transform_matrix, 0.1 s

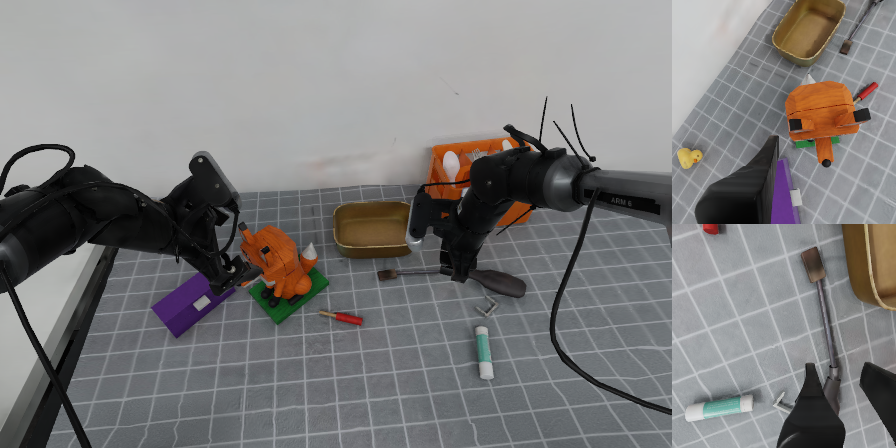R 385 -131 88, 13 10 -99, 96 -25 10, 37. L 341 195 200, 42 -41 -81, -83 -54 -15, 99. Camera 11 42 616, 66 2 -75, -1 -100 -3
right matrix: 0.234 0.963 0.130 0.385 0.964 -0.247 0.097 -0.131 0.126 0.103 -0.987 0.088; gripper: 0.037
left matrix: 0.381 -0.826 0.416 0.341 -0.735 -0.543 -0.405 0.195 0.561 -0.151 -0.814 0.200; gripper: 0.099

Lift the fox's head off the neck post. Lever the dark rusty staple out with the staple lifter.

right matrix: 0.117 0.992 0.050 0.398 0.992 -0.119 0.037 -0.118 0.043 0.045 -0.998 0.068; gripper: 0.036
left matrix: 0.461 -0.786 0.413 0.339 -0.672 -0.613 -0.416 0.201 0.580 -0.086 -0.810 0.188
